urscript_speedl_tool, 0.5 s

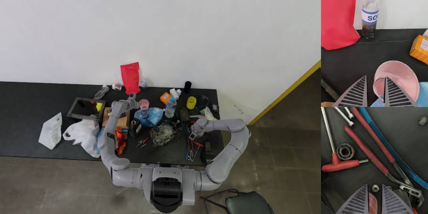R 311 1492 531, 9 99 10, -78 0 63, 26. L -203 1395 806, 23 82 53, 97 -13 -23, 35. Camera 1524, 0 88 48, 100 0 0

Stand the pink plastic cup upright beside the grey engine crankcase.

speedl(in_tool([0.000, 0.000, 0.000, 0.00, 0.00, 0.00]), a=5) # right
rq_move(200) # right
speedl(in_tool([-0.010, -0.002, 0.028, 0.00, 0.01, 0.00]), a=5) # left
rq_move(255) # left
